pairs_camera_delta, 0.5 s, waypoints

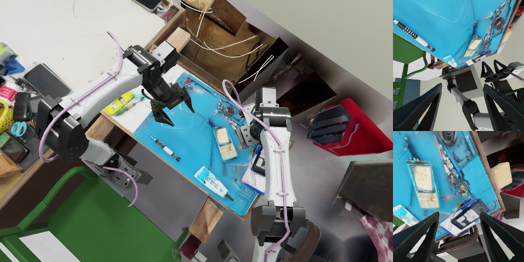R 194 20 883, 1 21 98, 94 -33 6, 70. L -47 -46 804, 50 60 62, 82 -55 -13, 71. Camera 963, 0 -24 -97

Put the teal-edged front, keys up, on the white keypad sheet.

R: position x=+1 y=+1 z=+1 rotation rx=-0.3 ry=+0.0 rz=+0.2 grip=+1 | L: position x=+0 y=+0 z=+0 rotation rx=-0.2 ry=+0.4 rz=-0.1 grip=+1
